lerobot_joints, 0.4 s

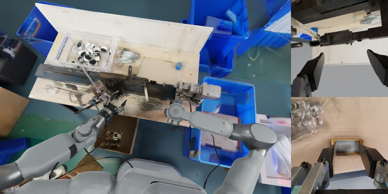R joints 15 59 -66 108 153 0 81, 422 -45 27, 17 -3 -99, -17 -98 0, 37. L joints 39 19 28 -137 96 11 16, 429 268 203, 85 -31 -42, 34 94 0, 63. Camera 160 77 1046, 33 6 -94, 17 -98 0
{"right_j1.pos": 14.9, "right_j2.pos": 58.7, "right_j3.pos": -65.7, "right_j4.pos": 107.6, "right_j5.pos": 152.8, "right_j6.pos": 0.4, "right_j7.pos": 80.8, "right_grip.pos": 37, "left_j1.pos": 39.3, "left_j2.pos": 19.1, "left_j3.pos": 28.2, "left_j4.pos": -137.4, "left_j5.pos": 96.0, "left_j6.pos": 11.1, "left_j7.pos": 15.8, "left_grip.pos": 63}

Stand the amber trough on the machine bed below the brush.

{"right_j1.pos": 19.0, "right_j2.pos": 58.5, "right_j3.pos": -67.2, "right_j4.pos": 110.6, "right_j5.pos": 156.0, "right_j6.pos": 2.9, "right_j7.pos": 81.1, "right_grip.pos": 37, "left_j1.pos": 39.3, "left_j2.pos": 19.1, "left_j3.pos": 28.2, "left_j4.pos": -137.4, "left_j5.pos": 96.0, "left_j6.pos": 11.1, "left_j7.pos": 15.8, "left_grip.pos": 63}
